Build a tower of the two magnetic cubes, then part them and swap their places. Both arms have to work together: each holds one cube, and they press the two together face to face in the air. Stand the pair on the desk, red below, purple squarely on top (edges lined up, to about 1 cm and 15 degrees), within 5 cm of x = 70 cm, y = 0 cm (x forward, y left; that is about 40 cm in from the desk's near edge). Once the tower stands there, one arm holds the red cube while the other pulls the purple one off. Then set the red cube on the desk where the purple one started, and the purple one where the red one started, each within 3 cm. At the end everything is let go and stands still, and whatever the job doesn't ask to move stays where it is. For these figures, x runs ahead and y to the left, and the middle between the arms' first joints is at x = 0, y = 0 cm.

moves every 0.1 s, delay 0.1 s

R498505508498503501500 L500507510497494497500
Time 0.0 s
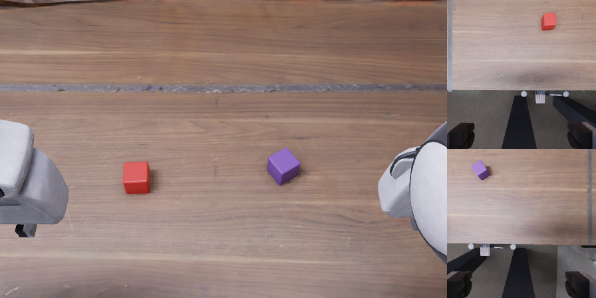C556 R561626313499600500600501499079e558541198 L436629313501600497600499499078e433541200

R496509516496505502500 L501514519495487494500
R492516527493509504500 L502521530492481492500
R489523538489512506500 L502528538490477490500
R487529546487514507500 L501532541488476490500
R486533552485514507500 L501533542488477490500
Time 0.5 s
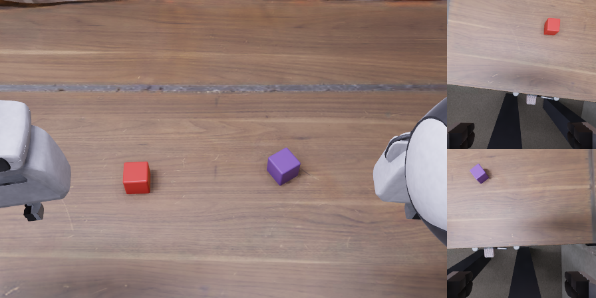C556 R560627317496600497600504492078e559539204 L437632318510599494598491515078e433538209

R487530545487511505500 L500527534490482493500
R487530545487512505500 L501525533490482493500
R485530545487513506500 L502524533491481492500
R486524538489511505500 L502519528493483493500
R485525539488511506500 L501521529492482493500
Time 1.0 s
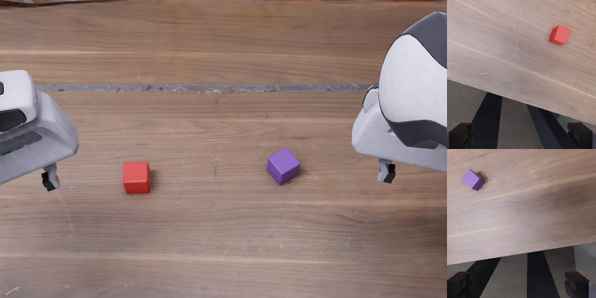C556 R557636331488598486597509477078e559534230 L438641329522597486591485538078e432534230

R484526540487512506500 L501524530491481493500
R486522534488511505500 L502521526493483494500
R486525537488512505500 L502523528492483493500
R485528539487513506500 L502525530491481492500
R486524533488511506500 L502522527492484493500
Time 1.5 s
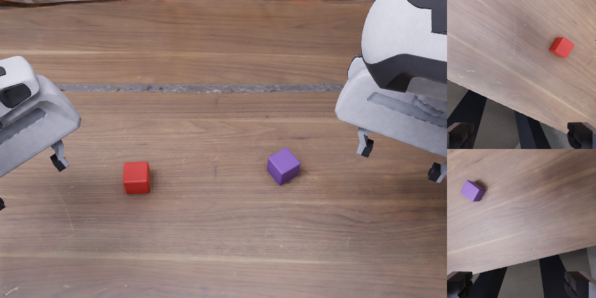C556 R554643343480595478592511463078e559536249 L439647337533593484580482557078e432535244

R486527536488511506500 L501524528492483493500
R486529539487512506500 L502526530491481492500
R488525533489511505500 L502522525492484493500
R487528536488511506500 L502524527491483493500
R487530538487513507500 L503526528491481492500
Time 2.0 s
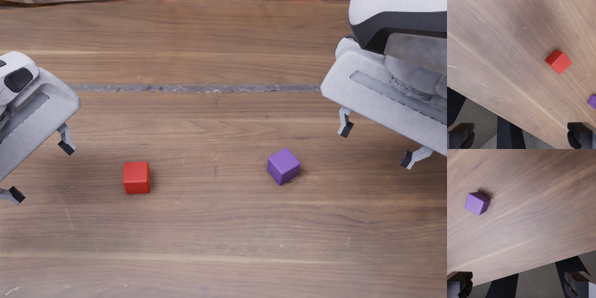C556 R550651354471591471586512451078e559542266 L439654346543589485566480573078e432538257

R489526532488511506500 L503522524492484493500
R489529535488512506500 L504524525491483492500
R489531537487513506500 L504526527490482491500
R490526531489511506500 L504522523492484492500
R489530533488511506500 L504525524491484492500
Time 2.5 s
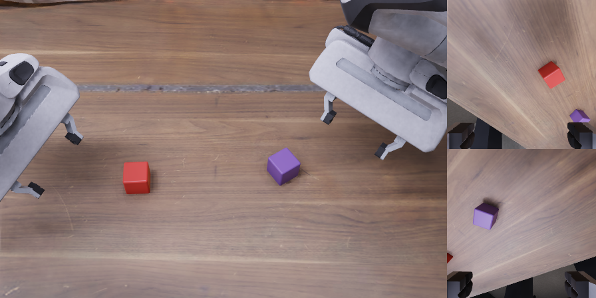C556 R545659364461586466578511438078e560551280 L441661354553584488548482586078e431543269

R488533534488512507500 L505527526491482491500
R489528530489511506500 L506523522492484492500
R487532531488512507500 L507526523491483491500
R486535531488512507500 L508528523491482491500
R487530526489511507500 L507525520492485492500
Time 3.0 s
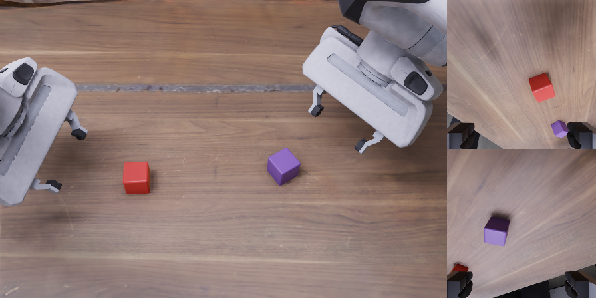C556 R542668374452579463569507428078e561562292 L442669361562578493529486595078e430549278

R488532523490510507500 L508527519492485492500
R488530519490510507500 L508526518492485492500
R489527517491509506500 L508525517493485492500
R491521514493507505500 L507520514494488493500
R492517510494506505500 L506519512495489494500
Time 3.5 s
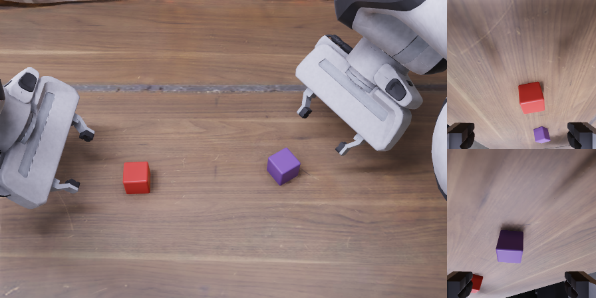C556 R538678380444573461560504420078e562573301 L444677365569572498511493599078e429554286

R493513507494505504500 L506516510495490495500
R494511505495505504500 L506515509496491496500
R495510504495505504500 L506514508496491496500
R495510504495505504500 L505514508497492496500
R495511504495505504500 L505514508497492497500
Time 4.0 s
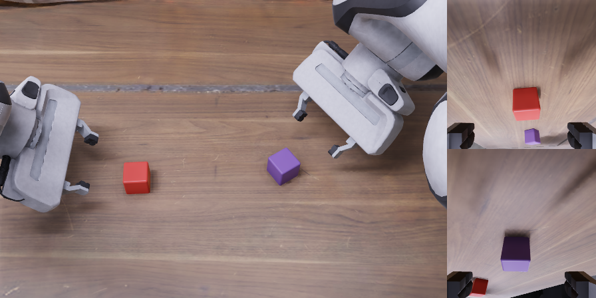C556 R537682381441571461557502418078e563577303 L446682367572569501502497600078e428558289

R495511504495504504500 L504514508497492497500
R495510503496503504500 L504512507497493497500
R496507503497503503500 L503509506497495498500
R497505503497503503500 L502507506498496498500
R497504504497503503500 L502505506499497499500
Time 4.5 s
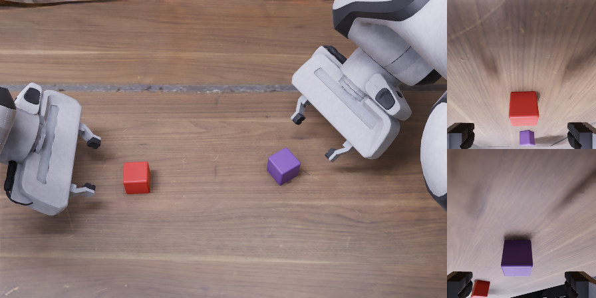C556 R536684381440569461555501417078e563579304 L447685368574568503497499600078e428559291

R497503504497502503500 L502504505499497499500
R497504503497502503500 L502505505499497499500
R497504503497502503500 L502505505499497499500
R497504503497502503500 L502505505499497499500
R498504503497502503500 L502505504499497499500
R498504503497502503500 L502505504499497499500
R498504502497502503500 L502504504
R498504502497502503500 L501504504
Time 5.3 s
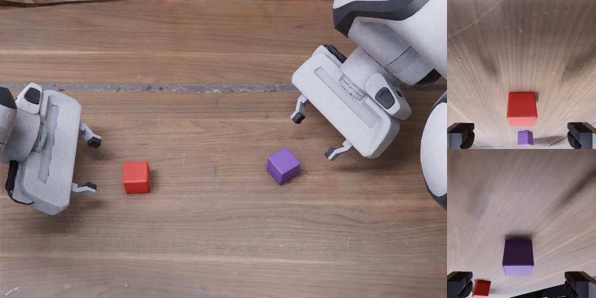C556 R536684382439569461555501416078e563579304 L447685368574567504495499600078e428560291

R498504502498502502500 L501503504
R498504502498502502500 L501503503
R497503502 L501504503
R498502502 L501504503
R498502502 L501504503
R498502502 L501504503
R498502502 L501503503
R498502502 L501503502
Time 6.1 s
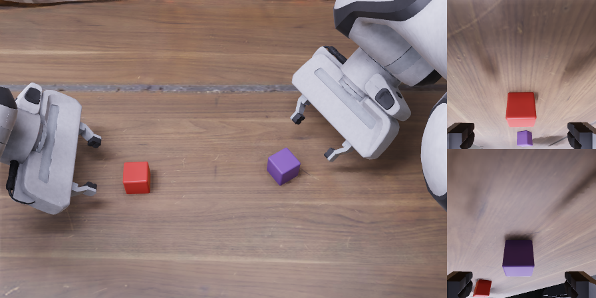C556 R536685382438568461554501416078e563580305 L447685369574567504495499600078e428560291

R499503502 L501502502
R499502502 L501501501
R500502501
hold
hold
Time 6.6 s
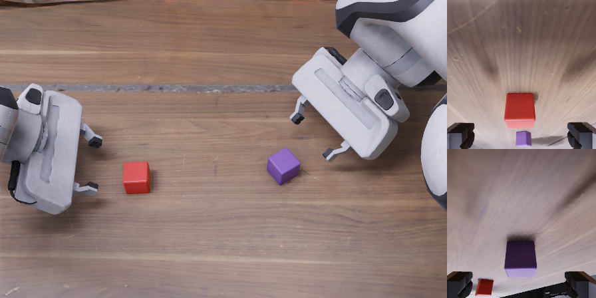C556 R536685382437567461553500415078e564581305 L447686369574567504494500600078e427560292

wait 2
R493505497 L506506502
R487510494 L513512504
R482516490 L520518504
R480520488501499499500 L523521504
R482520487 L521520503
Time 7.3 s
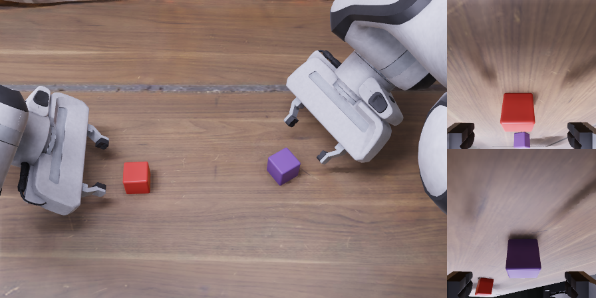C556 R532687381436565460553500415078e563582306 L451688370574567505493500600078e428562293

R484518487 L518518502
R487515487 L514514501
R491512488 L511511500
R493510489 L509509499
R495508490 L507507499
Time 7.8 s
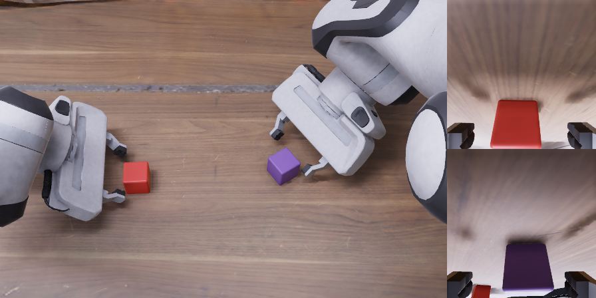C556 R527692378436565459553499415078e562583306 L457694370575566505492502600078e429566296

R495507490 L507507499
R495507490503499499500 L508507499
R495508490503499499500 L508508499
R496507490503499499500 L507507499502502501500
R497506492503499498500 L505505499502502501500
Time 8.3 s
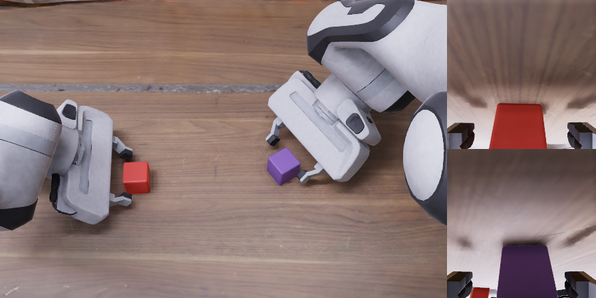C556 R525694377436565459553499415078e561583306 L459696369575566505492502600078e430567297

R498505493503499498500 L503503499502502501500
R499504494503499498500 L502502500502502501500
R500503494503499498500 L501501500502502501500
R500503495503499499500 L501501500502502501500
R500502495503498499500 L501502499502502501500
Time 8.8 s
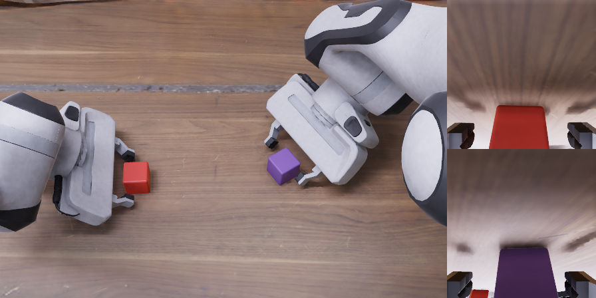C556 R525695376436565459553499415078e561583306 L460696369575566505492502600078e430567297

R500500495503498499500 L501502499502502501500
R501500496503499499500 L501502499502502501500
R501500496503499499500 L501502499502502501500
R501500496503499499500 L501502499502502501500
R501500495503499499500 L501501499
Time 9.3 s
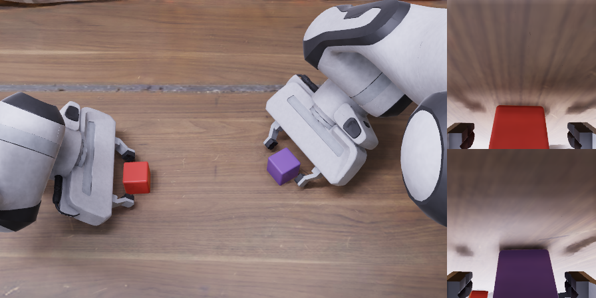C556 R524696376436565460553499415078e561583306 L460697369575566505492502600078e430567298

R501500495502499499500
R501499495
R501499496
R501499496
R501499496
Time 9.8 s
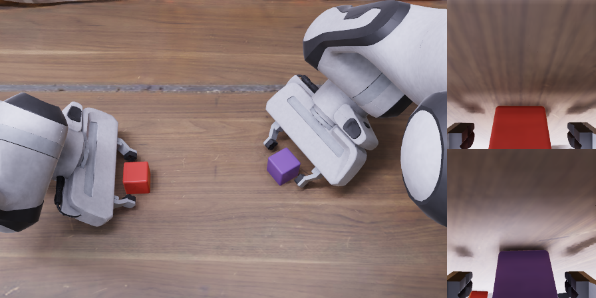C556 R524696376436565460553499415078e561583306 L460697369575566505493500600078e431567298

R501499496
R501499496
R501499496
R501498496
R501497497
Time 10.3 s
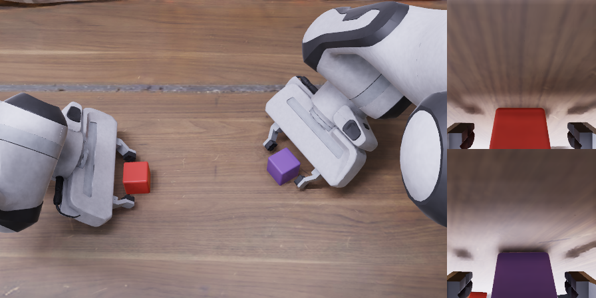C556 R524696376436566460553500415078e560583306 L460697369574567505493500600078e431567298

R501496498
R502496499
R502497499
R502497499
R501498499
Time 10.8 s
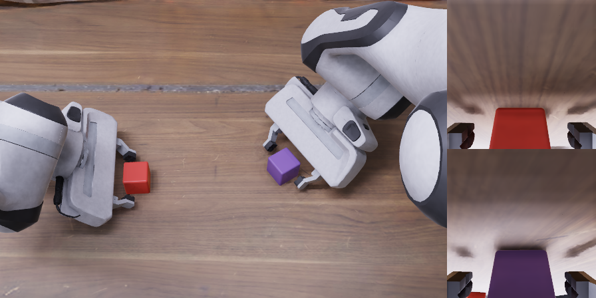C556 R524696375437566460554500416078e560582306 L460697369574567505493500600078e431567298

hold
hold
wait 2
R500499500500500500460 L500499500500500500460
R500499500500500500460 L500499500500500500460
R500499500500500500460 L500499500500500500460
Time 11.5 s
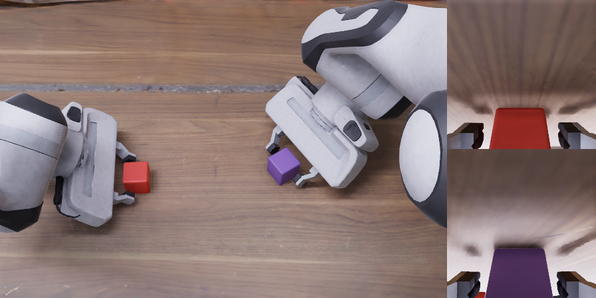C556 R524696375437567460554500416054e560582306 L460697369574567505493500600052e431567298

R500500500500500500460 L500499500500500500460
R500501500500500500460 L500499500500500500460
R500501500500500500460 L500499500500500500460
R500500500500500500460
R499486502 L505488504
R498472503 L509477509
R494460507500505500490 L518472518
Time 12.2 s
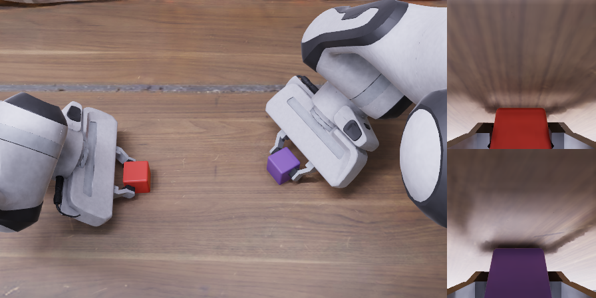C556 R524695375437567461553501416042e560581305 L460696370574567505493500600041e432567297

R490451510499510500490 L524470525499501500490
R489450510498513500490 L528474527
R485453514498515499490 L530481529498503501490
R482459517497516499490 L530488530498503502490
R478463521497518499490 L530492532497504502490
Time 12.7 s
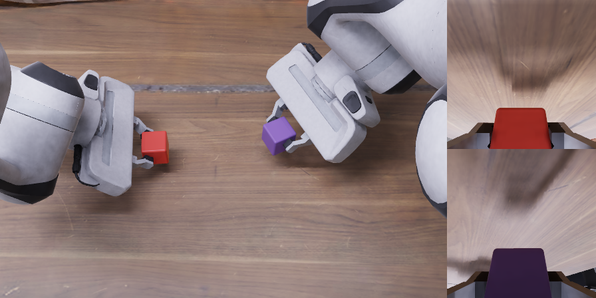C556 R521678381432567470543503410041e559572300 L470686379575566506494498600041e435565296

R482474516497514499490 L523498526497503502490
R479478519498514499490 L523503528497503502490
R476480523498515500490 L524506530497503501490
R472478528498516500490 L528506534497503501490
R476482523497513500490 L523506529497503501490
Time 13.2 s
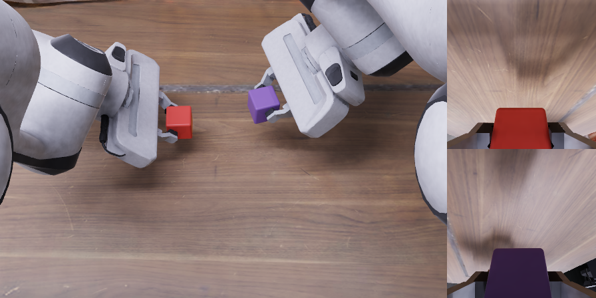C556 R514668389428567483525503403041e556568297 L480681388575566504496498600041e439568298

R474483526497513500490 L524507530497503502490
R474486529498513501490 L522507529497503502490
R474488530498513501490 L521507529497502502490
R476491528498512501490 L519507527498502502490
R481495523498508501490 L513508520498502502490
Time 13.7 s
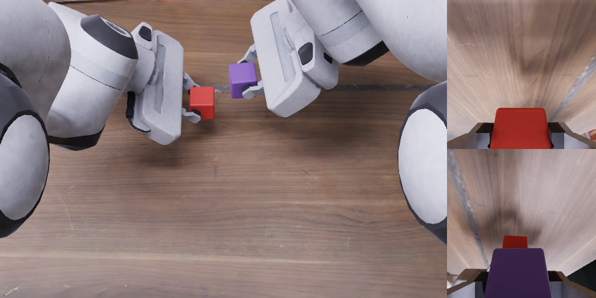C556 R505662396427568495509502400041e553567297 L489679397575566502499498600041e442574301

R483499521498506502490 L511509517498501502490
R485502520498505502490 L508509515497501502490
R486504520498505502490 L508508514497501502490
R486506520498504502490 L507507513497501502490
R485506519498504502490 L506507512498501502490
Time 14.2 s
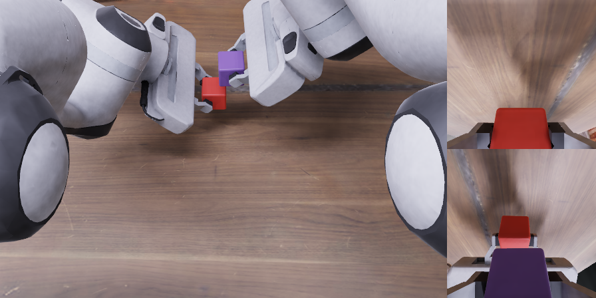C556 R501660400427568499503502400041e551568297 L494679402576565502499498600041e444578304

R485506519498503502490 L506508511498501502490
R485506519498503502490 L506508511498501502490
R486505519498503502490 L505508510498501502490
R489505517498503502490 L503508508497501502490
R491505515498502502490 L501509506497501503490
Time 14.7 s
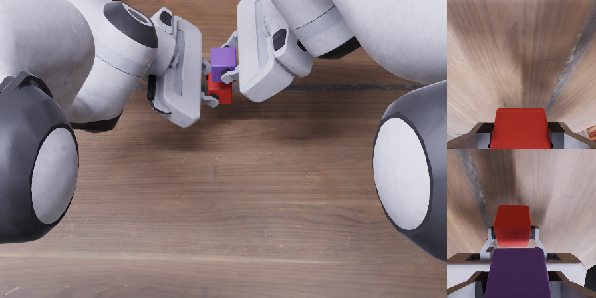C556 R498660402427568501501502400041e550569298 L496679405576565501500498600041e445580305

R493505513498502502490 L500509505497501503490
R494504513498502502490 L499508504498500503490
R494504512498502502490 L499508504498500502490
R494504512 L499508503498500502490
R494504512 L499508503498500502490
R494504512 L499508503498500502490
R494504512 L499508503498500502490
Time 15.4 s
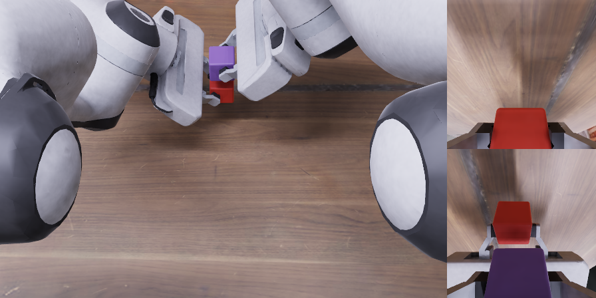C556 R498661403427568501499501400041e550571299 L497679405576565501500498600041e446582305

R495504511 L499508503498500502490
R497502510 L499507504
R500499507 L499505504
R501496505 L499502503
R502494504 L499500502
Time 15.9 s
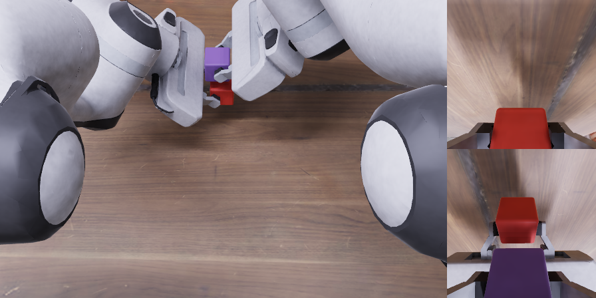C556 R496663405426567501498500400041e549573300 L497681406574567500500500600041e446583306

R502493503
R502493502 L498499501
R502494502
R502494502
R502494502
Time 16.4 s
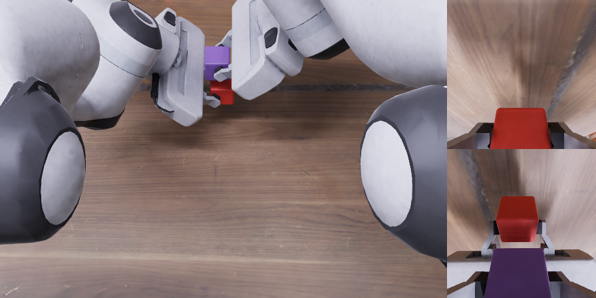C556 R496663406426567501498500400041e549574301 L497681406574567500500500600041e446583306

R502494502
R502494501
R502495501
R502497500
R502498499
R501498499
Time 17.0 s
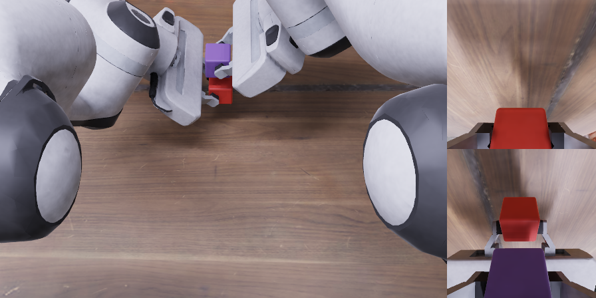C556 R496662406425566502498500400041e550574301 L496681406575567500500500600041e445583306

R501498499
R503503499
R504508499
R504513499
R504516499501499500490
R502516500
R501514501504498500490
R500512502504498501490
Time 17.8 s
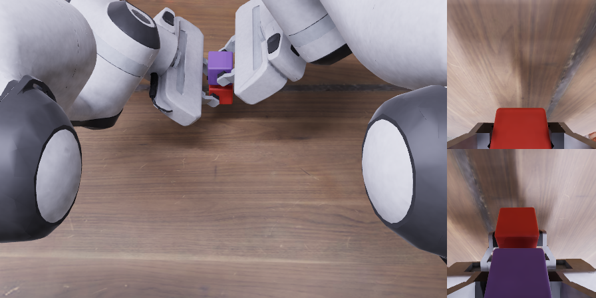C556 R497667406426567501497499400041e550575302 L496681406575567500500500600041e445583306

R500511503505498501490
R501511504504499501490
R501512504503499501490
R501513504 L501497500
R502512504503499501490 L502496500
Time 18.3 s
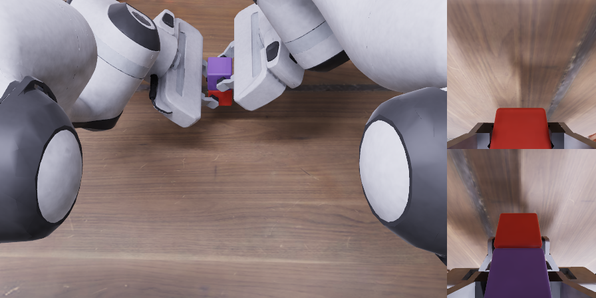C556 R497670406425567502498500400041e550577303 L496682406574567500500500600041e445584306

R502513505503499500490 L502495500
R502515505 L502494499
R502517505 L503494499
R503517505 L503493499
R503517504 L503493499
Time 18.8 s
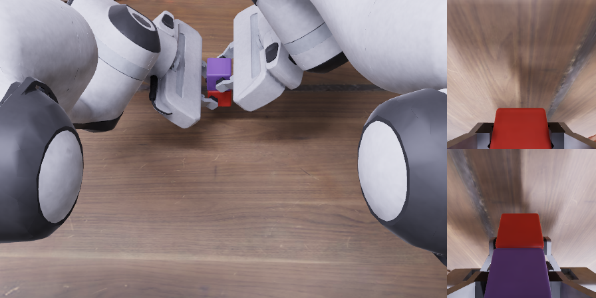C556 R496671407425566502498500400041e550578303 L495683406574567500499500600041e445584306

R503516503 L503492499
R503515503 L503491499
R503515503 L503490499
R503515502 L503491498
R503516501 L503492498
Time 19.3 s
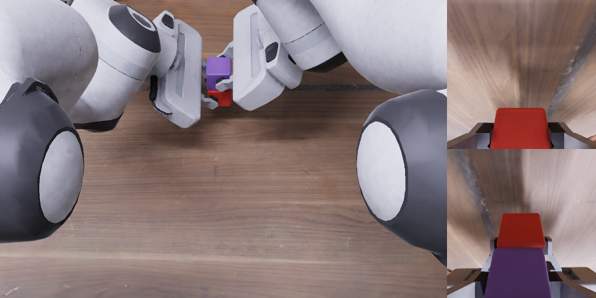C556 R496671407425566502498501400041e550579304 L495683407574567501499500600041e445585307

R503517501 L503493497
R503517500 L503493497
R503517500 L503493497
R503506500502499500537 L503493497
R503496500502499500537 L503493497
R503496500502499499536 L503493496
R503496500502499499517 L499499497
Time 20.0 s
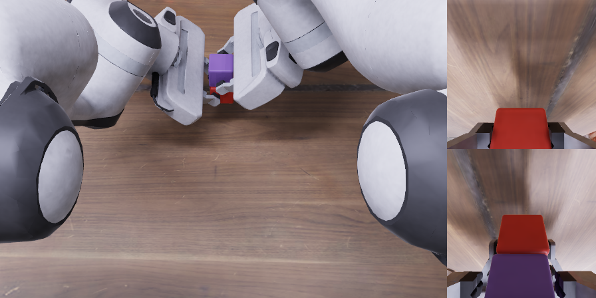C556 R497671408425566502498501400070e550579304 L497680407575566500501500600041e445584306

R508500499 L495515497
R513506496 L494524496
R517516494 L494534496
R520524492 L494543496
R516536489500498499500 L494550497
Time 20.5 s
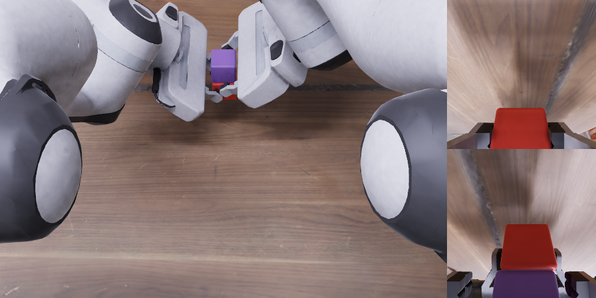C556 R499672408425566503497501400078e551580304 L498679406575566499501500600041e445584306

R512543488 L494553499
R506545489 L495550503
R503545490501498499500 L495545506502498501490
R500539493 L495539507503498501490
R499533497 L495534508503498501490
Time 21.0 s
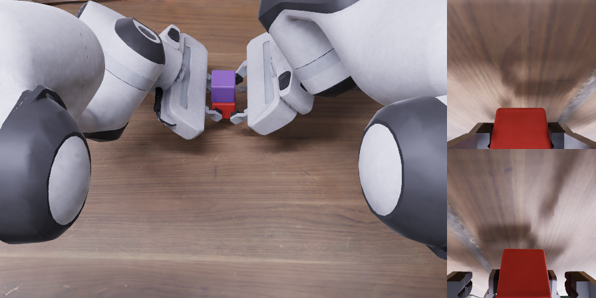C556 R503687405426567501498499400078e552586307 L498690404575566497502503600041e446589308

R499520500 L495529507503498501490
R499509503 L495525506503498501490
R499502503 L494522506503498501522
R499498503 L494521505503498501522
R499498502 L494521505503498501522
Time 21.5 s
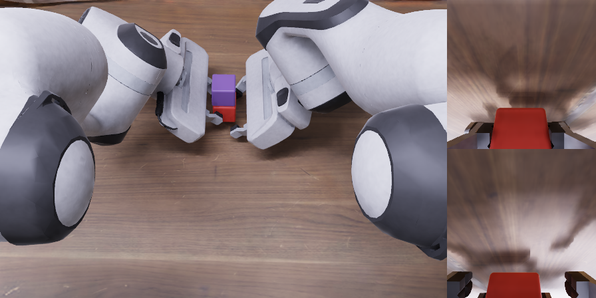C556 R503694404426567500498498400078e552590308 L498692405575566497502502600049e446591309

R499499501 L494522505503498501506
L494522504502498501500
L494522504
L494522504
L494523504
